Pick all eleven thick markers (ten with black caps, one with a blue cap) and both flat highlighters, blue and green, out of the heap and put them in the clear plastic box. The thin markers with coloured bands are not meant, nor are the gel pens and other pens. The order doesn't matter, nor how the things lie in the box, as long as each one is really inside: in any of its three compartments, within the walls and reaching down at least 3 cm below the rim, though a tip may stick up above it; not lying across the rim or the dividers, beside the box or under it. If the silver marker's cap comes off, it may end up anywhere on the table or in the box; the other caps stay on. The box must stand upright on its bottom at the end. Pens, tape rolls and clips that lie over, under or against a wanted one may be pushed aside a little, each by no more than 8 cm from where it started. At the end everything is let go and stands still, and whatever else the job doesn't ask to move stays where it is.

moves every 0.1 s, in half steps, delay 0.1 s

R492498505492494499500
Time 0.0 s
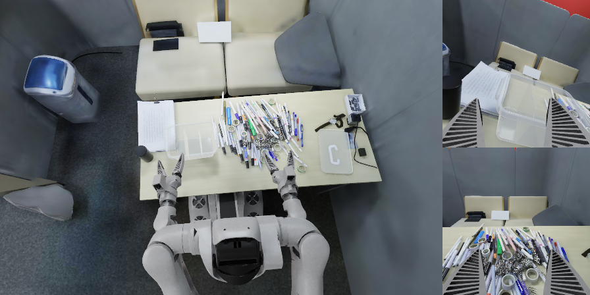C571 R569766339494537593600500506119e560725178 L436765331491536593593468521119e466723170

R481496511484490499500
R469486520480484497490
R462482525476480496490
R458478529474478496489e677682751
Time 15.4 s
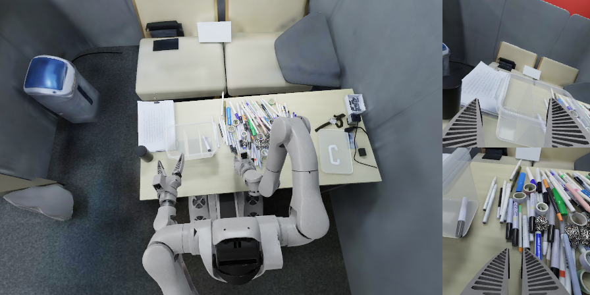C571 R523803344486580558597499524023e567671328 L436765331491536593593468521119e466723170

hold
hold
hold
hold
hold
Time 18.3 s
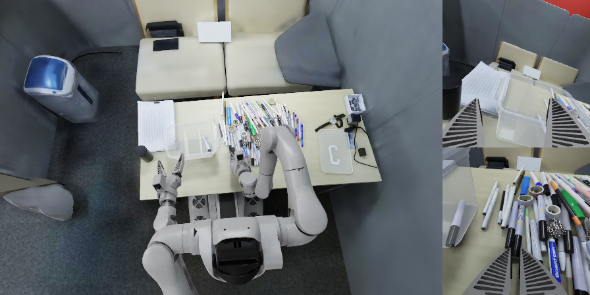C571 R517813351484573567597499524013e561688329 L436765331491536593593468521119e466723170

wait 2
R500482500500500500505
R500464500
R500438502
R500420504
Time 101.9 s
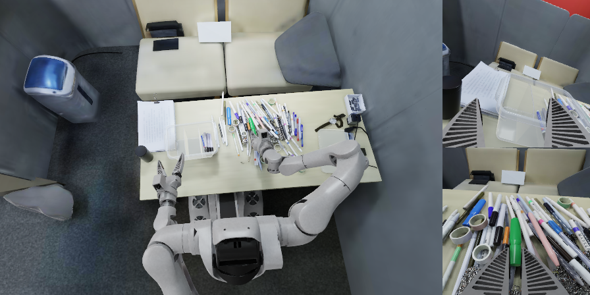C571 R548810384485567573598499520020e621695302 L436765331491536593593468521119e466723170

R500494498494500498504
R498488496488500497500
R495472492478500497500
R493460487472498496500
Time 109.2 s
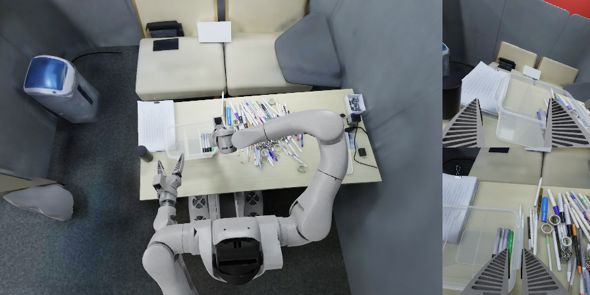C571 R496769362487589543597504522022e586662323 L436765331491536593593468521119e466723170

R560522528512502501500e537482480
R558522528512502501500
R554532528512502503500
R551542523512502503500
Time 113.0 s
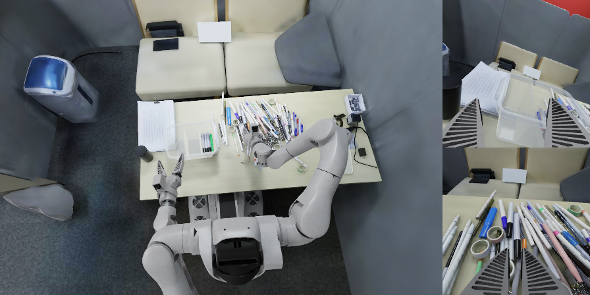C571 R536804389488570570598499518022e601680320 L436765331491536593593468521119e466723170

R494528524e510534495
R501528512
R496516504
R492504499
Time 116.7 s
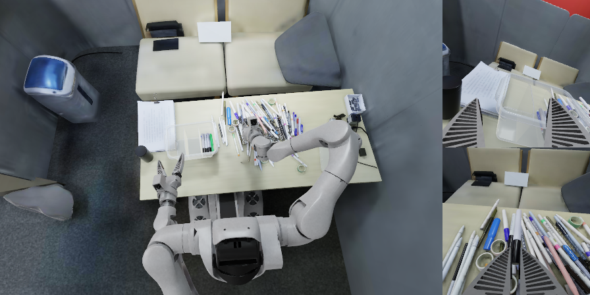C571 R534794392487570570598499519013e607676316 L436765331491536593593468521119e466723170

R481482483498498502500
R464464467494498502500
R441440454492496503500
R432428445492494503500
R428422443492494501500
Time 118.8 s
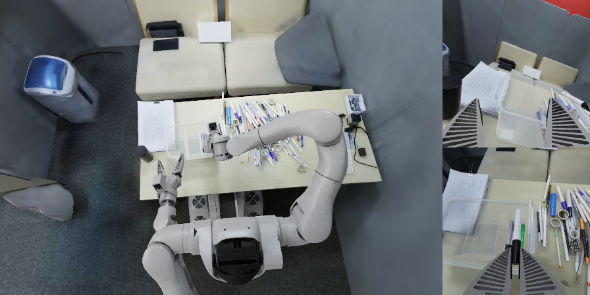C571 R484767351484592537597507524013e577656323 L436765331491536593593468521119e466723170

R484558499486504497500e478562523
R486554497486502497500e487560517
R488560503486502497500
R490556505486500499500
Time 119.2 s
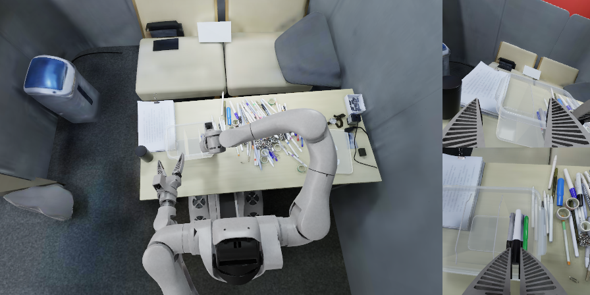C571 R482779352487595528598507521013e573667327 L436765331491536593593468521119e466723170

R492548503488500499500
R498530500494500500514
R498514496498500500511e500520504
R498506498500500500506e502514502
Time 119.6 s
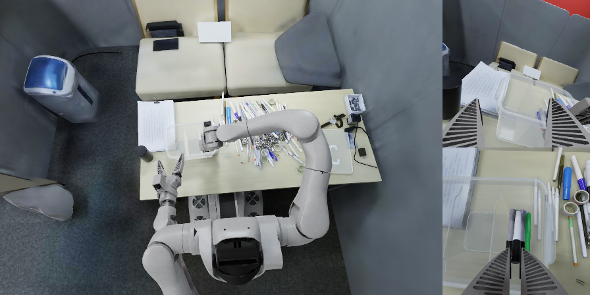C571 R481785352488597523598507521023e571672328 L436765331491536593593468521119e466723170

R498504498
hold
hold
R500472498506500500500
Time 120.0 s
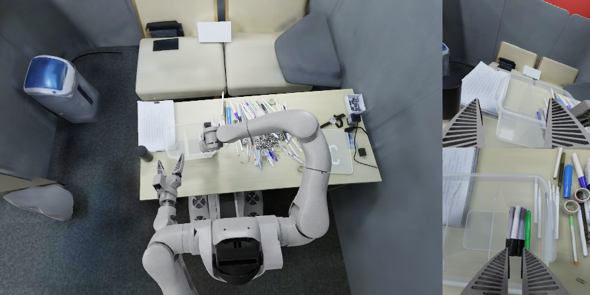C571 R481785352488597523598507521023e572672328 L436765331491536593593468521119e466723170

R504446494512500503500
R506426494516500503500
R508422497516500503500
R504450500510500503500
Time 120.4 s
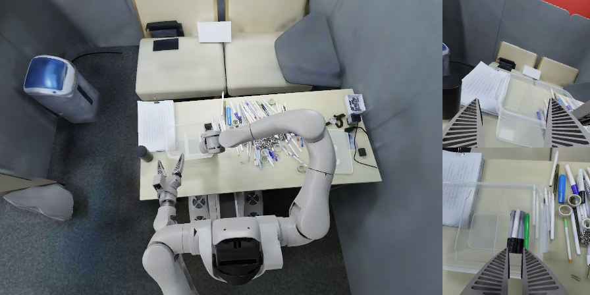C571 R482773349486594531597507522023e574667327 L436765331491536593593468521119e466723170

R502480502
R502494502
R500496502
hold
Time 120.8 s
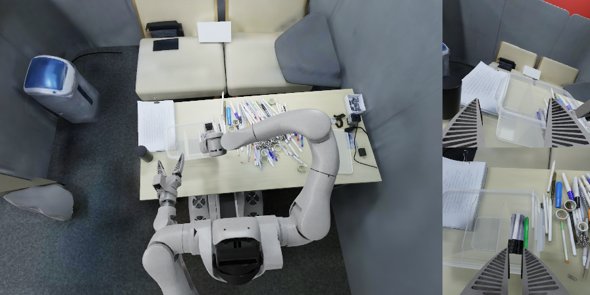C571 R482771350486594532597507522023e577664326 L436765331491536593593468521119e466723170

hold
R519490521504500500500
R535484539508502499500
R549490549510502499500
R553494552510500499500
R551496548510500501500
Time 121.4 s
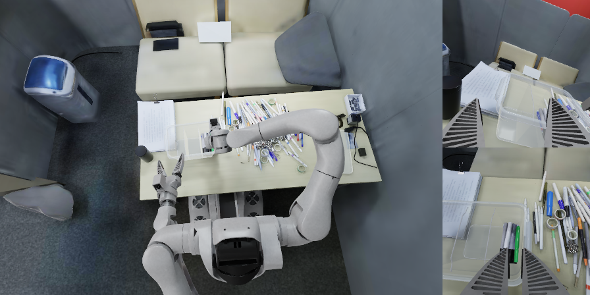C571 R491769359487591539598505521023e582662324 L436765331491536593593468521119e466723170

R549504547510502501500
R549514549510502501500e529486486
R547516551510502501500e525484486
R540516555510502501500
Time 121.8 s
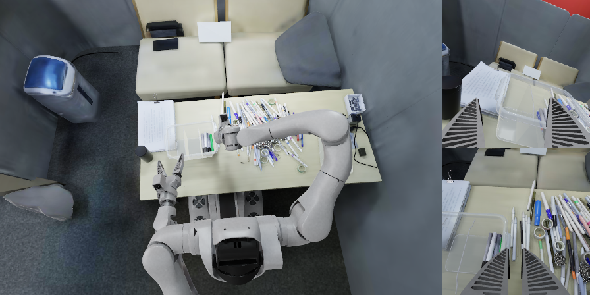C571 R501771369487588545598504520023e589661322 L436765331491536593593468521119e466723170

R538526555510502501500
R539534553510502501500
R537542547508502501500
R535546546508504501500e500512504
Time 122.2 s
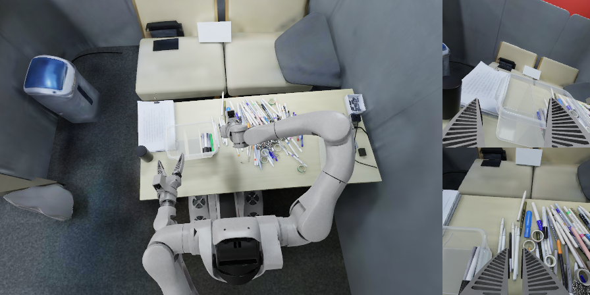C571 R508776380488585552598502520023e593663321 L436765331491536593593468521119e466723170

R533546546508504501500e494510506
R529542550508502501500
R531546550508502501500
R533548546508502499500
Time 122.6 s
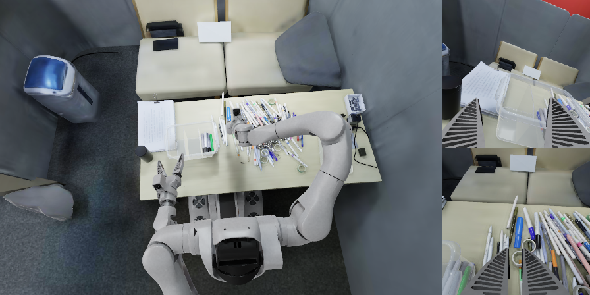C571 R515784390489581557598502517023e593666322 L436765331491536593593468521119e466723170

R535548544508502499500
R535548544508502501500
R531546540506502500500
R520534523
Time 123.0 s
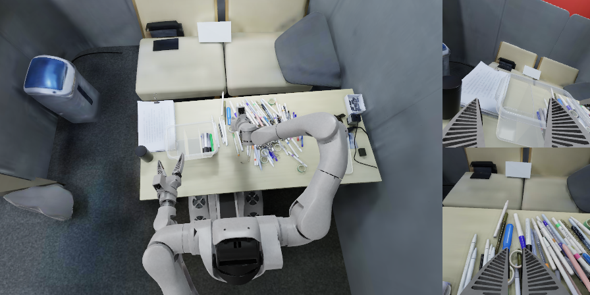C571 R521792400490577563599501516023e594672323 L436765331491536593593468521119e466723170

R517528519504502500500
R519526521
R519528517502500498500
R515524515502500498500
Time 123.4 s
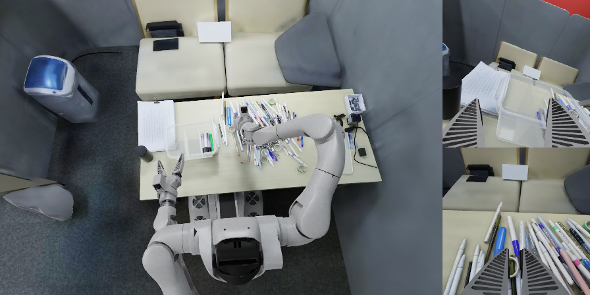C571 R525796405490576565599500514023e594676323 L436765331491536593593468521119e466723170

R511522511
R509518509502500500500
R508514507
R506514504
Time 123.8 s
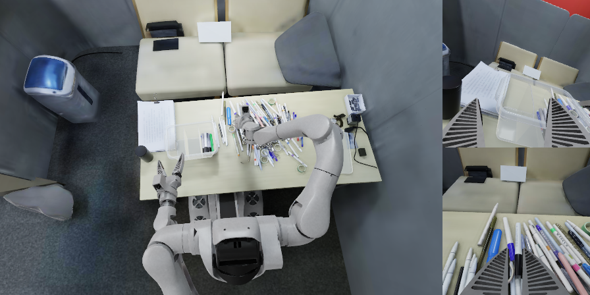C571 R526798407491575566599500514023e594678324 L436765331491536593593468521119e466723170

R506512504
R508514503502500498500
R508516503
R508514501
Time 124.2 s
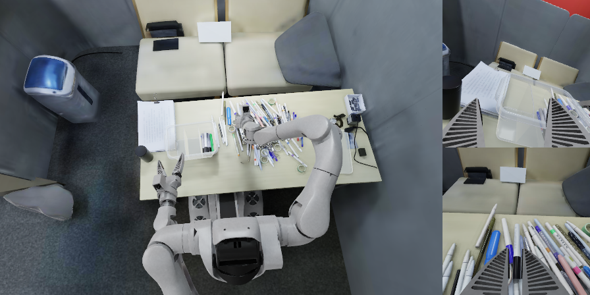C571 R527799409491574567599500514023e593679324 L436765331491536593593468521119e466723170

R506508500
R502506498
R502506498
R502506498
R502506496
R500506496
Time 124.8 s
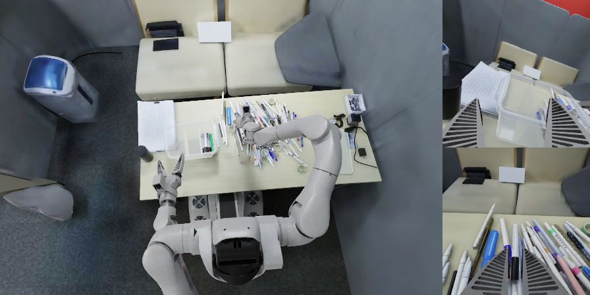C571 R528800409491574567599499514023e593680324 L436765331491536593593468521119e466723170

R500504498
hold
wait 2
R496508528
R494516558
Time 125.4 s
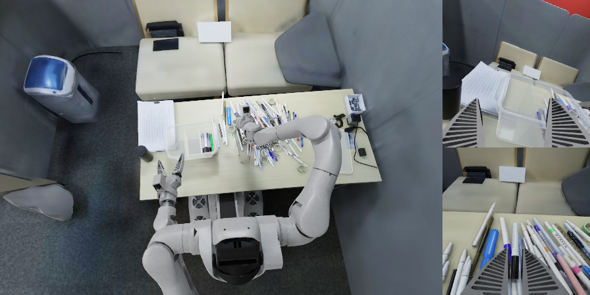C571 R528801411491574567599499514023e592681324 L436765331491536593593468521119e466723170

R493514542
R493516540
R488518555498502502500
R491512541e486534503
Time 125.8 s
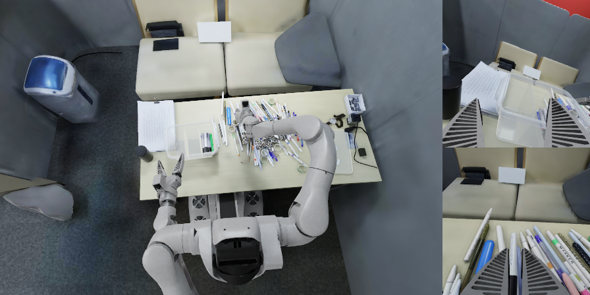C571 R527804423492574567599499513023e589686325 L436765331491536593593468521119e466723170

R495520520e492532501
R501530516
R497530512
R494526504
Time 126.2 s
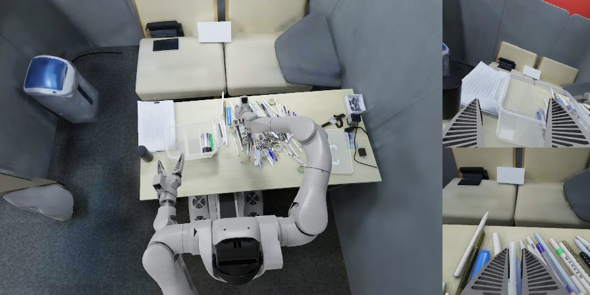C571 R527808427492574567599499513023e586691326 L436765331491536593593468521119e466723170

R494520500
R494512500
R494506498
R494500498
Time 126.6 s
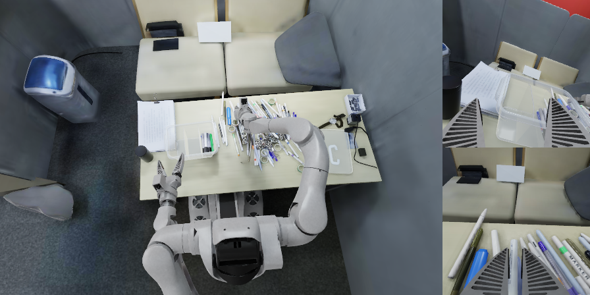C571 R527811427492574567599499513023e585694326 L436765331491536593593468521119e466723170

R494498500
R496498500
R494498500
R496500500500500500486
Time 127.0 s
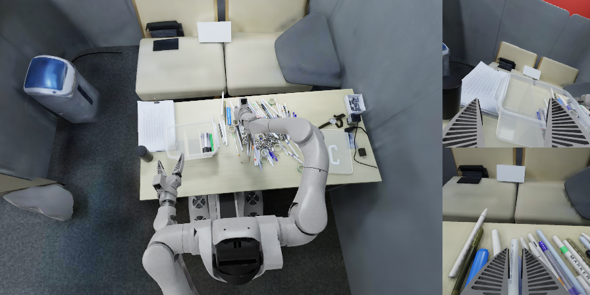C571 R526811427492574567599499513023e585694326 L436765331491536593593468521119e466723170

R498500500500500500486
R500500500500500500495
R502500500500500500495
R502500500500500500495
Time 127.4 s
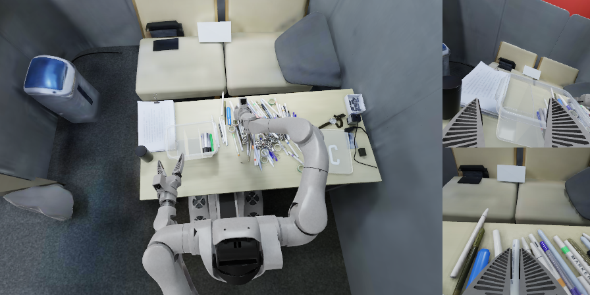C571 R526811427492574567599499513014e585693326 L436765331491536593593468521119e466723170

R500484500500500500504
R500468500
R502444502
R504428504502502500490
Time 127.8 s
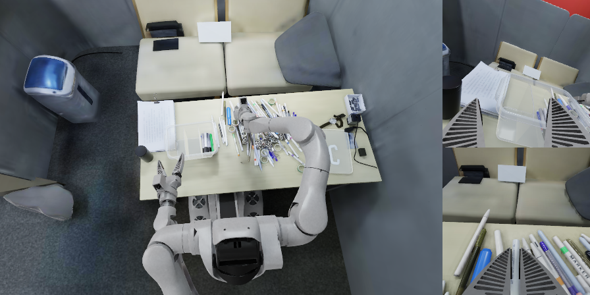C571 R526806426491574566599499514014e587690326 L436765331491536593593468521119e466723170

R502424506502502500504e526464494
R502430506e525472492
R508462505
R506484504
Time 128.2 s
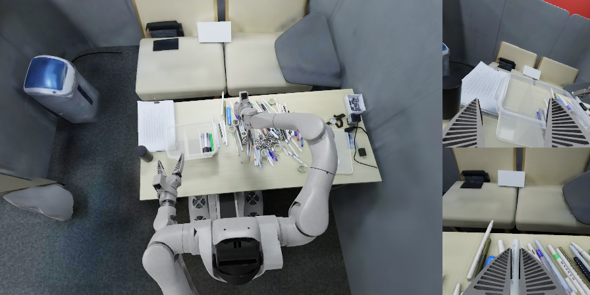C571 R526795426492574567599500513013e590685325 L436765331491536593593468521119e466723170

R502494502
R502494502
R502494502
R502494504
R502496502
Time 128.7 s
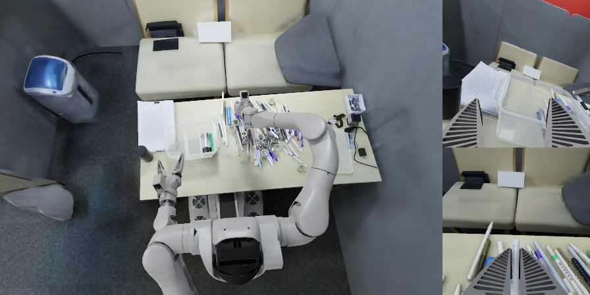C571 R526794426492574567599500513013e590684325 L436765331491536593593468521119e466723170

hold
hold
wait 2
R485488481496498502500
R470476464492496503500
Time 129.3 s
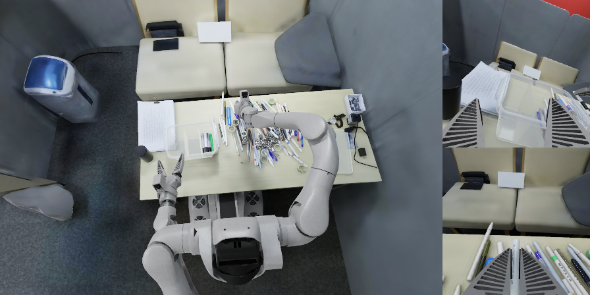C571 R525794425491575566599500513014e591682325 L436765331491536593593468521119e466723170

R454458445490494503500
R446448432488494503500
R443442428488494503500
R443440428488494503500e506468494
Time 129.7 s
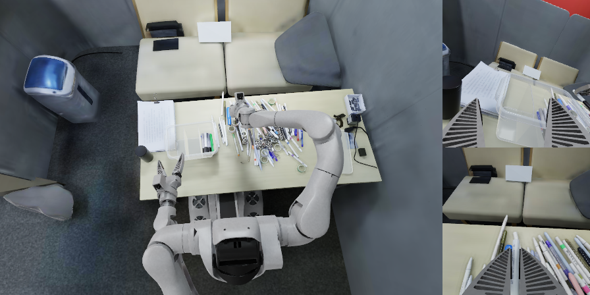C571 R515785412487580559598503517014e591676324 L436765331491536593593468521119e466723170

R450448436488494503500e504476494
R462462445488496501500
R465464450490496501500
R459464449492496501500
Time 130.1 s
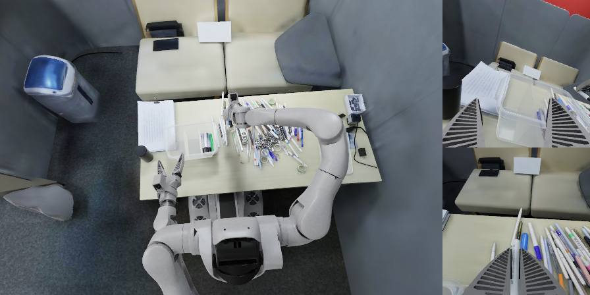C571 R506775400484584552598506520014e591670323 L436765331491536593593468521119e466723170

R460466447492496501500
R460468447490496501500
R458472447490496499500
R456474445490496499500
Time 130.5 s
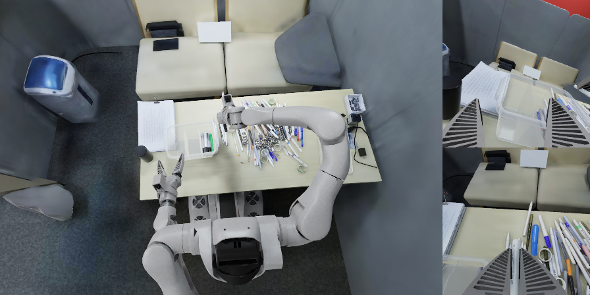C571 R498769390483587546597508522014e589666323 L436765331491536593593468521119e466723170

R456476443490496499500
R456486445490496499500
R450496442488496499500
R452502445488496499500
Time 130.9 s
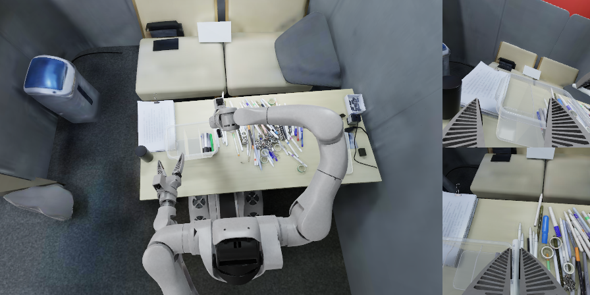C571 R489765379482590539597509523014e583664325 L436765331491536593593468521119e466723170

R457526457486498499500
R460552463484500499500
R466554470486500499500e467550516
R473562480488500499500e471560516
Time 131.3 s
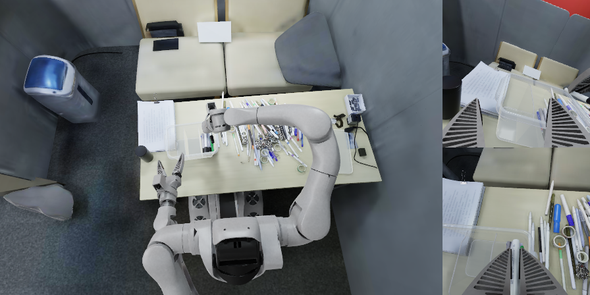C571 R481771372482593532597511523014e576668327 L436765331491536593593468521119e466723170

R481576489486500497500
R486574493488500497500
R486566495490500499500
R492556495490500499500
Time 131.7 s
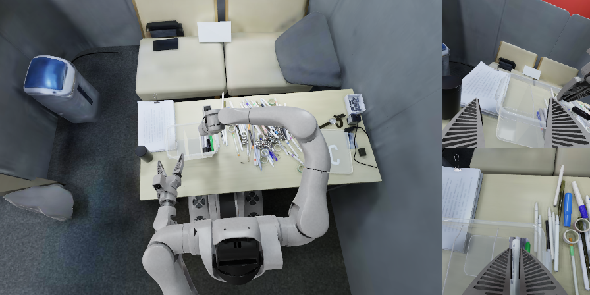C571 R478783372483595525597511522014e571677329 L436765331491536593593468521119e466723170

R496548498492500499500e486550503
R498530496496500500514e494536502
R499516492496500500511
R500506496498500500506
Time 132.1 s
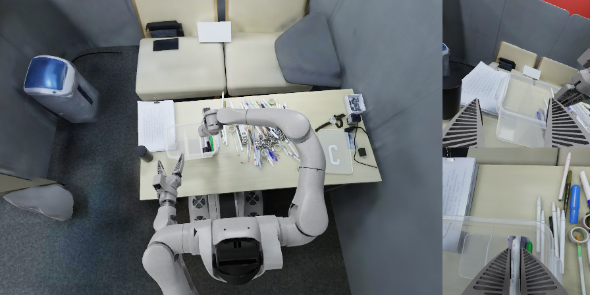C571 R477789372484596522597511522023e569683329 L436765331491536593593468521119e466723170

R500504498
R498504496
R498504496
R502466494504500500500
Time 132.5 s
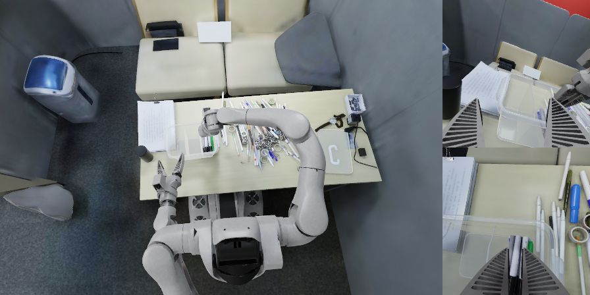C571 R477789372484596522597511522023e570681329 L436765331491536593593468521119e466723170

R505430490510500503500
R504402494516502505500
R508396497518502503500
R504434500510502503500
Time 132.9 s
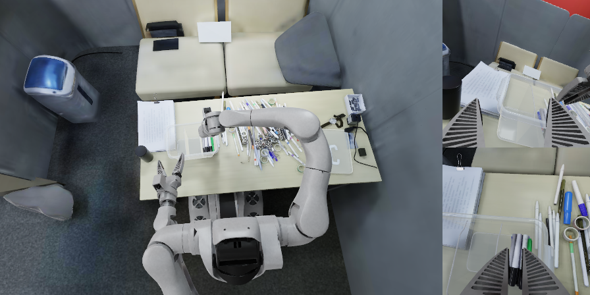C571 R478774369482594530597511523023e574675328 L436765331491536593593468521119e466723170

R502474504
R502494504
R500496502
hold
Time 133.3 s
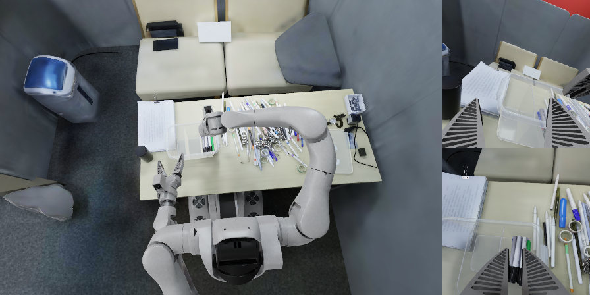C571 R479771370482593531597511523023e576671328 L436765331491536593593468521119e466723170

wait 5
R519494519506498498500
R540486537510496499500
R555488548512496499500
R559494548512496499500
